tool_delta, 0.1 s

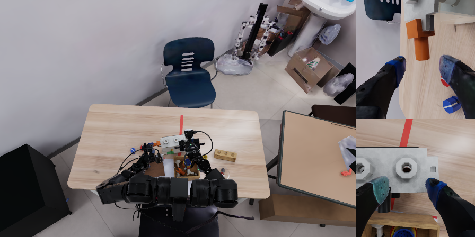R 62 1174 533, -11 71 69, 99 0 16, 44. L -142 1197 502, 27 47 84, 8 86 -50, 40. Camera 1324, 1 86 50, 100 -1 0

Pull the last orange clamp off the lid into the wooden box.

R504499511500501500501 L500498511500500500499
